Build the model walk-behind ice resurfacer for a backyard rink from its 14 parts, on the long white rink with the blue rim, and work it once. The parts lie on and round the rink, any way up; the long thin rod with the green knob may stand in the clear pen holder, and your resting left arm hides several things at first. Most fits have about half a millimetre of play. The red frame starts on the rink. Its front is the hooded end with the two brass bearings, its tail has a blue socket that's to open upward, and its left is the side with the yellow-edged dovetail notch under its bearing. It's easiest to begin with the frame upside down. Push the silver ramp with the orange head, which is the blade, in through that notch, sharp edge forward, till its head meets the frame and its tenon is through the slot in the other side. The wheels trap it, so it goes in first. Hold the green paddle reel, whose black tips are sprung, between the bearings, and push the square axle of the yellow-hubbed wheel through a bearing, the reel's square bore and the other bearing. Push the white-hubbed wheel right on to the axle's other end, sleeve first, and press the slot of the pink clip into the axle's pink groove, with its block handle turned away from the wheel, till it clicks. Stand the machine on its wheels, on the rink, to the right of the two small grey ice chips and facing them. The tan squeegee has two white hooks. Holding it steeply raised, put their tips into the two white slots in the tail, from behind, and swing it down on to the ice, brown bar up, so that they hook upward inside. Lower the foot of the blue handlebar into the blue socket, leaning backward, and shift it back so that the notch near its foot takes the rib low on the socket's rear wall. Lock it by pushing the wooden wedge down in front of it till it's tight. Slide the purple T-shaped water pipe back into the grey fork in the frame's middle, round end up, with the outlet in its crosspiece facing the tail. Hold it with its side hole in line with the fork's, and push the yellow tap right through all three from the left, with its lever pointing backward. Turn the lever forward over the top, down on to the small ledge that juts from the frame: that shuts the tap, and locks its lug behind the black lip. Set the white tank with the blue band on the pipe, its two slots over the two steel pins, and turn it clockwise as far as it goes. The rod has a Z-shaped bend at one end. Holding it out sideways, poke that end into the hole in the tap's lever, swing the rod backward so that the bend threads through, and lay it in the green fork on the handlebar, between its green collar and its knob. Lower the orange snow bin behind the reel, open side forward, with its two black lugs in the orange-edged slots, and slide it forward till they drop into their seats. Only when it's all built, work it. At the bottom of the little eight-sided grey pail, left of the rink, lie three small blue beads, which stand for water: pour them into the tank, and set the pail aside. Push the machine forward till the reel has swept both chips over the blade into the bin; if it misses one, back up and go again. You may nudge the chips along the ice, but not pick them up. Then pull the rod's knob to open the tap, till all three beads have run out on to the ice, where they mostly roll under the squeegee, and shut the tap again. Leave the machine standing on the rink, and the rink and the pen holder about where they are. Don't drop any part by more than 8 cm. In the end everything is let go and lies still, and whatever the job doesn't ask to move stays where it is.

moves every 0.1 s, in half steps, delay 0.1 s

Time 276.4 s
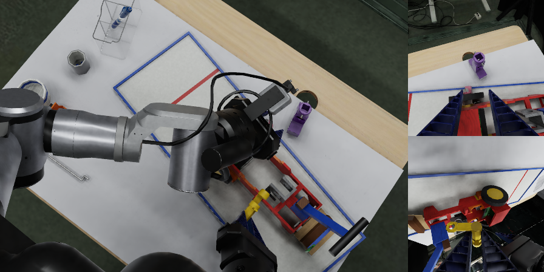C576 R512764278502580560430458558016e567688210 L530766324555575536558497418043e428699300

R512534501487510493490e479504534 L531502520492500515500
R510530502490508494490e481500533 L522502516495500512500
R509522504493506495490 L519502510496500509500
R507520501493504495490 L515502510496500509500
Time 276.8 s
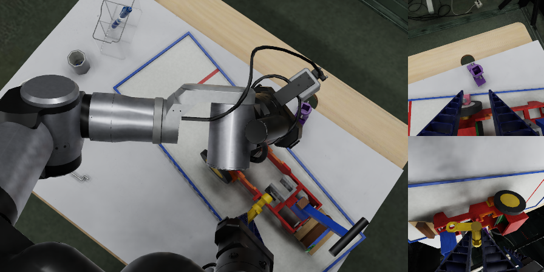C576 R514771278509585552433467567016e562690216 L537766327547582532557499418043e441694302

R505514502494504497490 L512502510497500506500
R505510502 L511502508497500504500
R506510503496502497490 L509502504497500504500
R503512501e492496518 L511500503498500505500
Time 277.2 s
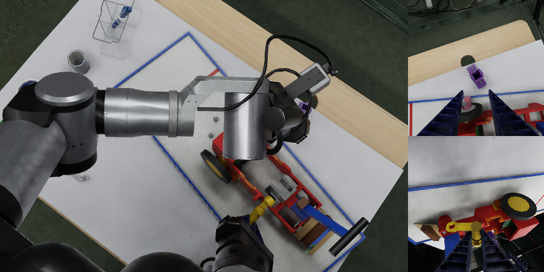C576 R515775277512587547435471570016e560690218 L539766328544585530557500418043e447692303

R502510504496502497490 L509502504497500506500
R504508503 L508502502
L502502504
hold
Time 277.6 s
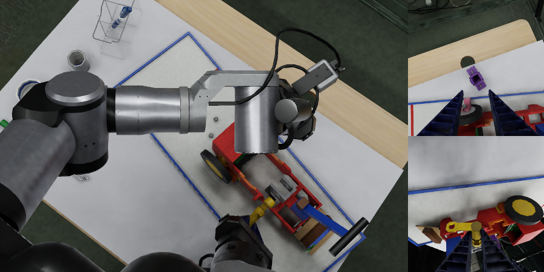C576 R515777277514588545435474571016e559690220 L541766329541586529557500418043e450691302

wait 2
L504508500
L508514502
L507518505
L507518505
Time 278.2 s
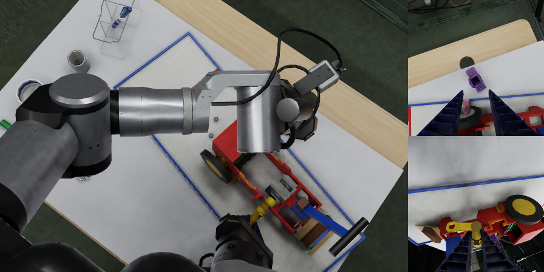C576 R515777277514588545435474571016e559690220 L542768330541586528557500418043e452691301

L506518503
L504510503
L504512503
L506514503
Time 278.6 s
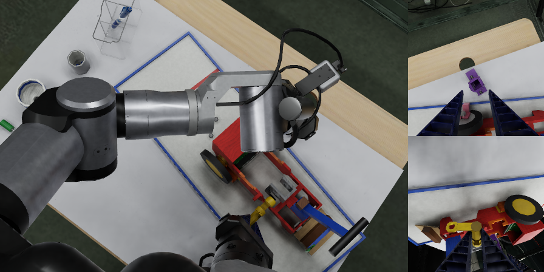C576 R515777277514588545435474571016e559690220 L543771330541587529557500418043e454691300

L506516503
L506514506
L506512503
L505512504
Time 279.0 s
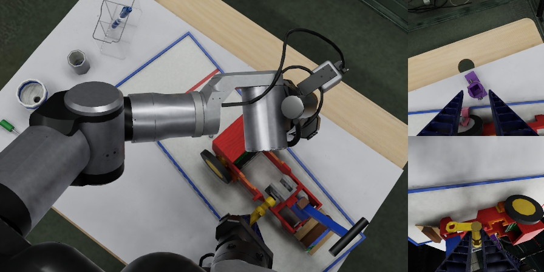C576 R515777277514588545435474571016e559690220 L544774331541587528557500418043e457691299

L504512503
L504512503
L503508501
L503502501500500500460
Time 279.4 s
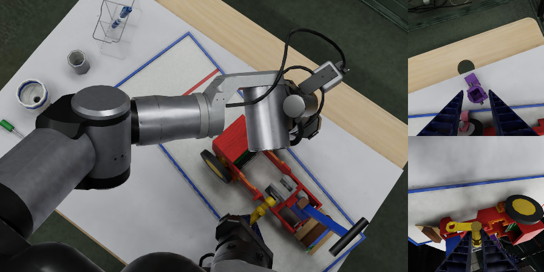C576 R515777277514588545435474571016e559690220 L545776332541587528557500418043e459691297

L502500499500500500460e505492504
L502500499500500500472
L499500503501500502475
L498500501500500500475
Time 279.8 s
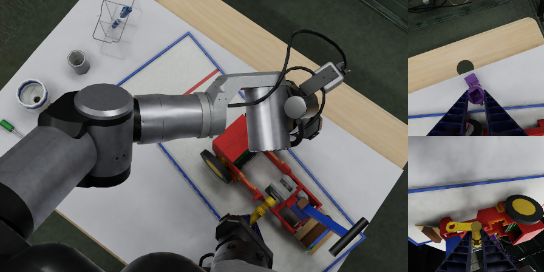C576 R515777277514588545435474571016e559690220 L546776332541587528557500418026e459690298

L499500498500500500475
hold
hold
hold
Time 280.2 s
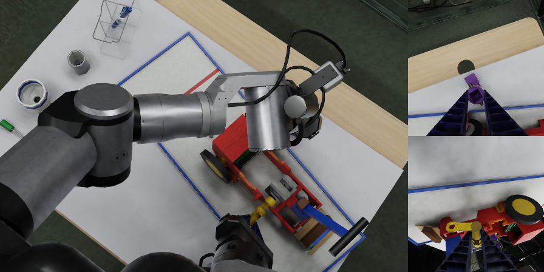C576 R515777277514588545435474571016e559690220 L545776332541587529557500418026e458689299

hold
L497456495
L494412489500504500490
L487400466501516497490
L473410442499522498490
L460430424499528498490
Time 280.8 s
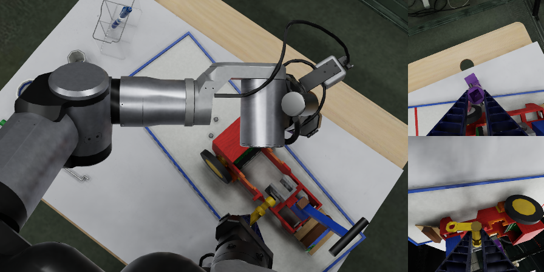C576 R515777277514588545435474571016e559690220 L542761328542587526552501415026e451687305

L457438419499530498490
L457466423500528500490
L464484433500524500490e457512500
L465496444500520500490e463516495
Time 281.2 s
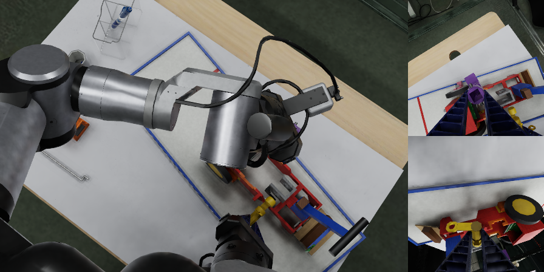C576 R515777277514588545435474571016e559690220 L533751313546587518535501406026e439685310

L478494464499514498490
L486510478500508500490
L490522481500506500490
L488526482500506500490
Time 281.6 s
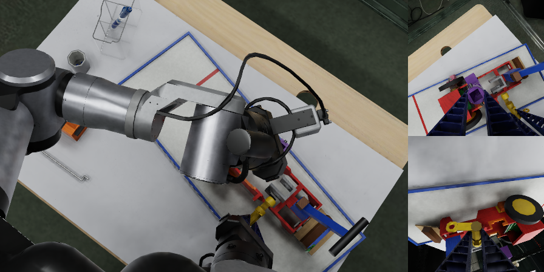C576 R515777277514588545435474571016e559690220 L528752306548587514526501403026e434688309

L492518486
L494516492500504500490
L496512493
L494512494
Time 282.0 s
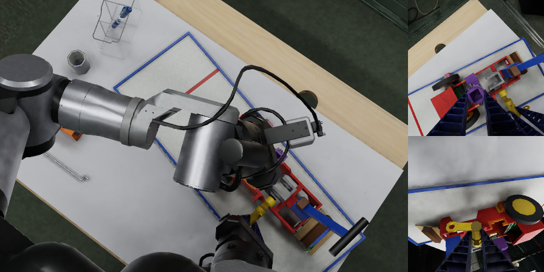C576 R515777277514588545435474571016e559690220 L527756303548587512523501403026e432689308

L494512494500502500490
L496510493
L497510495500504500490
L498506496
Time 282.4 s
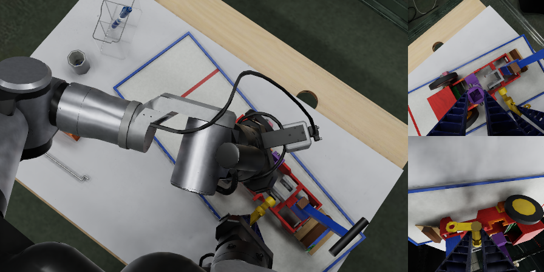C576 R515777277514588545435474571016e559690220 L526758302548587511522501402026e431690308

L497504499
hold
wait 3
L497506504
L497510504
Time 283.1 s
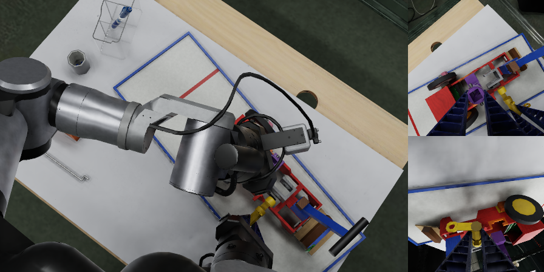C576 R515777277514588545435474571016e559690220 L526758301549587511521500402026e431690307

L496530502
L498544501
L500500500500500500490
L500500500
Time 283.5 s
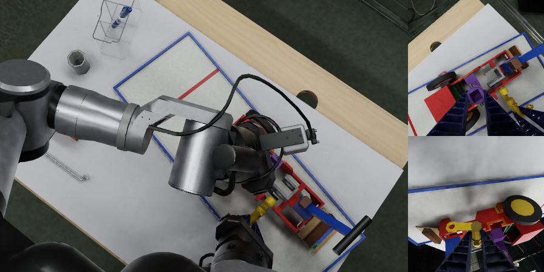C576 R515777277514588545435474571016e559690220 L526760302549586511520501402026e430691307

L499508498
hold
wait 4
L500500500500500500514
L500500500500500500508
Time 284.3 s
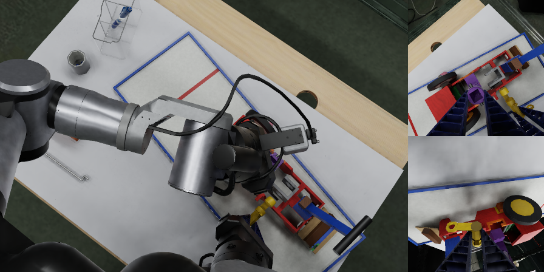C576 R515777277514588545435474571016e559690220 L526760302549586511521501402027e430691307

L500500500500500500505
hold
hold
hold
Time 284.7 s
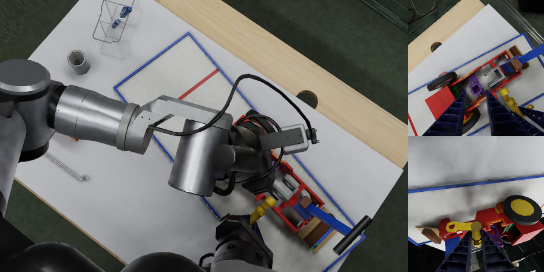C576 R515777277514588545435474571016e559690220 L526760302549586511520501402034e431691307

hold
L500514500495490512500
L497530499490480524500
L501532502489478526500
L498534505489476526500
L501518506494486514500
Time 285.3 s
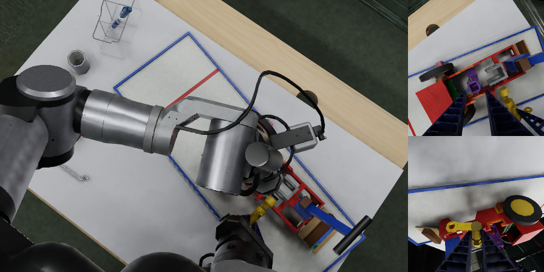C576 R515777277514588545435474571016e559690220 L525766301534594510533498406034e440692305

L500516504495488512500
L496520502493484517500
L499518503493486517500
L500510504496492509500
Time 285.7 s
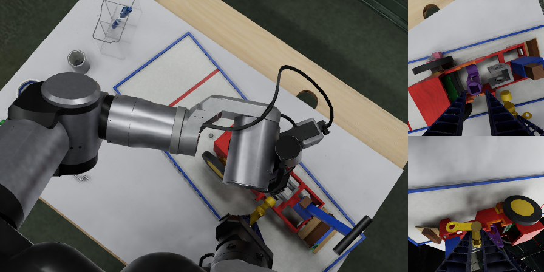C576 R515777277514588545435474571016e559690220 L525771301522597508543498410034e448692302

L499508503497492506500
L500510500496492509500
L501510502496492509500
L499510503498492508500
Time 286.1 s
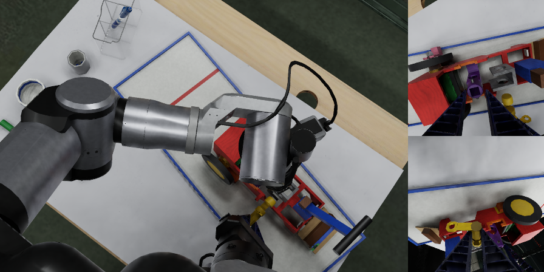C576 R515777277514588545435474571016e559690220 L525773301515599507548498412034e453691300

L498510501496492509500
L500508500496492509500
L500504504500496504466
L501500502500500500466
